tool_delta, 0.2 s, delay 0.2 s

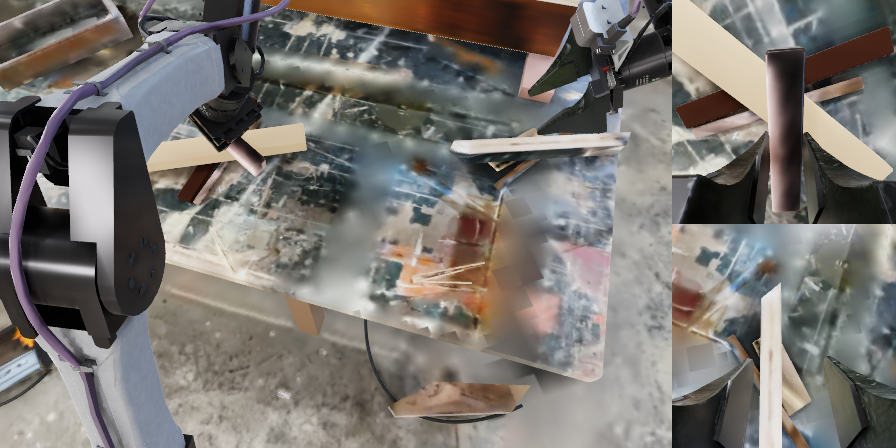R 262 517 441, -89 46 0, -7 -13 99, 58. L -186 558 440, -39 83 41, 69 -3 72, 25. Camera 624, -4 89 46, 100 4 0

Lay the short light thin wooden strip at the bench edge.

R500500500500500500499 L519502473494505496475
